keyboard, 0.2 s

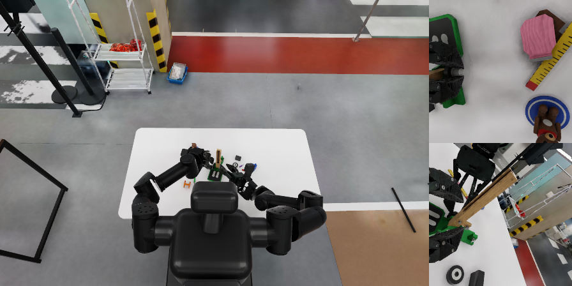R 64 1287 669, -52 34 78, 80 52 31, 47. L -5 1360 709, 33 92 19, 27 -28 92, 14. Camera 1384, 1 84 54, 100 -1 0

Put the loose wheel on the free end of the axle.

R> d5 f2 w1 k3 j8 L> x14
